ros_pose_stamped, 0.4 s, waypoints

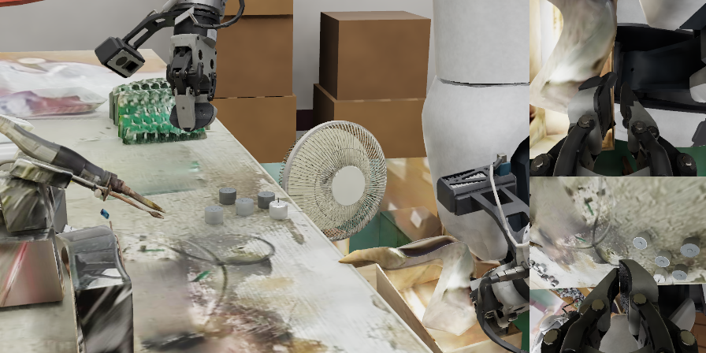R 321 -165 123, 12 43 -89, -42 -80 -44, 0. L 26 141 -3, -3 -74 -67, -98 -11 17, 3. Camera 357 794 357, -13 -94 -30, -99 14 0
right_pose: {position: {x: 0.3209, y: -0.1650, z: 0.1232}, orientation: {x: -0.948, y: 0.222, z: -0.010, w: 0.230}}
right_gripper: {position: 0.0000}
left_pose: {position: {x: 0.0255, y: 0.1408, z: -0.0029}, orientation: {x: 0.702, y: -0.584, z: 0.247, w: 0.325}}
left_gripper: {position: 0.0030}

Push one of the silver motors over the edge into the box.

right_pose: {position: {x: 0.3203, y: -0.1620, z: 0.1062}, orientation: {x: -0.921, y: 0.315, z: 0.006, w: 0.230}}
left_pose: {position: {x: 0.0403, y: 0.0887, z: -0.0286}, orientation: {x: 0.701, y: -0.580, z: 0.248, w: 0.334}}
left_gripper: {position: 0.0000}
